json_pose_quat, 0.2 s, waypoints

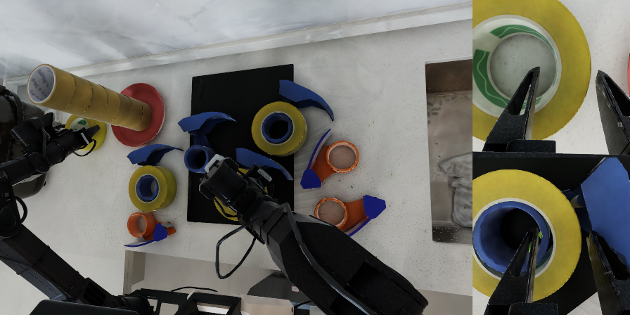R 306 -1 82, 36 35 -87, 70 -71 0, 42. L 482 523 53, 57 8 -82, 15 -99 1, 47. Camera 277 -211 719, 12 34 -93, -3 -94 -34
{"right": {"position": [0.306, -0.001, 0.082], "rotation": [0.097, -0.894, -0.367, -0.239], "gripper": 0.042}, "left": {"position": [0.482, 0.523, 0.053], "rotation": [0.019, -0.950, -0.074, -0.301], "gripper": 0.047}}

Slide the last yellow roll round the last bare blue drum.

{"right": {"position": [0.292, -0.016, 0.110], "rotation": [0.092, -0.896, -0.369, -0.229], "gripper": 0.043}, "left": {"position": [0.492, 0.524, 0.040], "rotation": [0.020, -0.949, -0.076, -0.304], "gripper": 0.048}}
